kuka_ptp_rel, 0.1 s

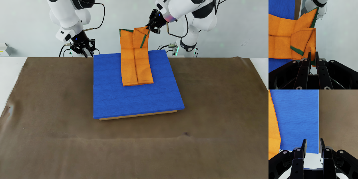R joints -3 -40 17 -149 24 110 -1, 323 -261 201, -2 21 -98, 7 -98 -21, 32. L joints -48 -35 5 -141 -39 101 46, 182 72 282, -45 -48 -75, -82 -9 56, 12. Camera 1036 -40 884, -57 3 -82, 2 100 2

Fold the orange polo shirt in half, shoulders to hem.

R: GRIP(32.0)
L: PTP_REL {A1 0.12, A2 3.41, A3 1.94, A4 2.59, A5 -0.99, A6 -2.74, A7 1.02}
L: GRIP(0.2)
